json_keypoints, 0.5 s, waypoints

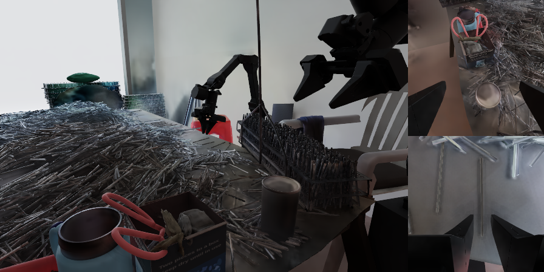R 356 -297 38, 23 16 -96, 52 -86 -2, 20. L 351 446 283, 75 2 -66, 2 -100 0, 86. Camera 641 804 332, -24 -93 -27, -97 25 0
{"right": {"points": [328.9, -316.4, 153.1, 345.8, -279.9, 38.3, 366.3, -314.0, 37.4]}, "left": {"points": [260.5, 444.1, 362.1, 351.8, 393.1, 282.8, 349.5, 499.1, 282.9]}}

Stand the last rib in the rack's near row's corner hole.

{"right": {"points": [272.7, -350.1, 121.0, 330.4, -289.3, 32.8, 351.5, -323.0, 32.3]}, "left": {"points": [260.4, 444.0, 362.1, 351.8, 393.1, 282.9, 349.4, 499.0, 283.0]}}
